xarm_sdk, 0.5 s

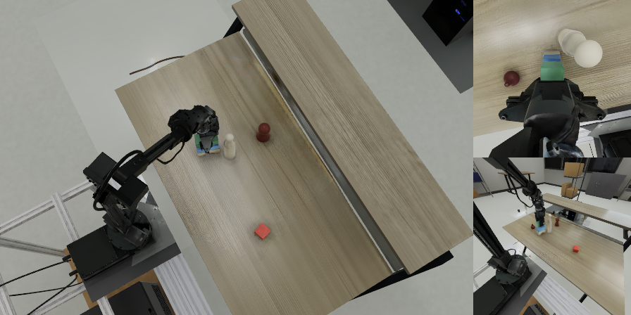R 260 114 90, -1 1 -100, -28 -96 0, 28. Camera 150 -235 1105, 15 25 -96, 87 -49 1
arm.set_servo_cartesian([260.4, 113.7, 89.8, -179.8, 0.6, -16.3])
arm.set_gripper_position(469)

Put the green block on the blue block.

arm.set_servo_cartesian([260.1, 114.0, 77.2, -179.7, 0.2, -16.2])
arm.set_gripper_position(0)
